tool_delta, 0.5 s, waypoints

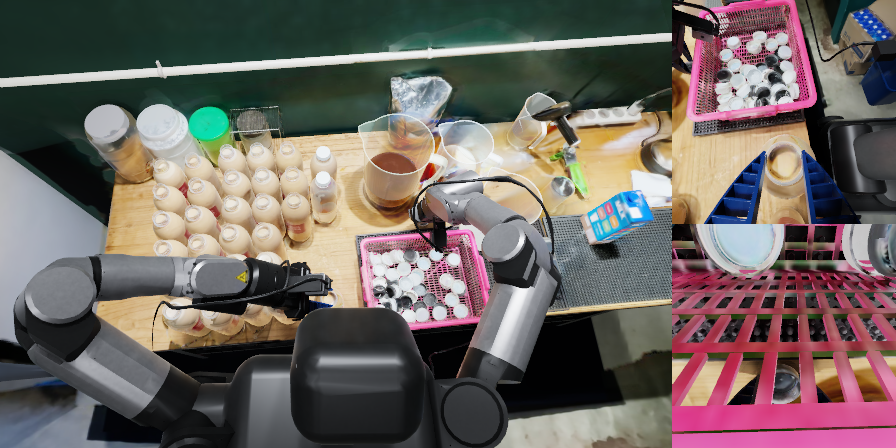R 267 1124 478, -2 99 15, -99 -1 -11, 36. L -19 926 199, 71 71 -1, -2 0 -100, 32. Camera 1144, 0 92 38, 100 0 0

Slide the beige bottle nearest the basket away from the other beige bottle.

R500501502500499500511 L499499501500500500538
